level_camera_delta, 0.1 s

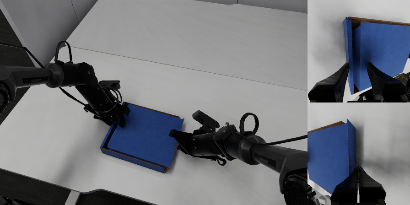R 90 651 300, -40 85 34, 82 50 -27, 0. L -126 629 377, 32 94 -10, 89 -34 -30, 44. Camera 689, 0 81 59, 100 0 0

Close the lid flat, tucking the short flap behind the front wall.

R498499501500500500500 L500500500
